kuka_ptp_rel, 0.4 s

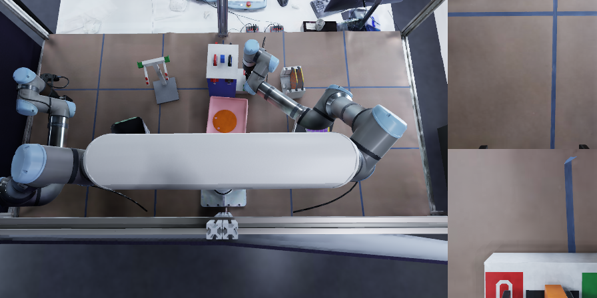R joints 47 -37 60 -79 120 146, 654 -158 63, -1 0 -100, -100 6 1, 56. L joints -93 -81 -100 -83 -134 7, 407 855 233, -7 3 -100, 0 -100 -3, 88. Camera -141 -15 1607, 21 1 -98, -1 -100 -1

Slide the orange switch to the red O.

R: PTP_REL {A1 0.66, A2 1.52, A3 -2.96, A4 1.12, A5 0.36, A6 -0.64}
R: GRIP(55.6)
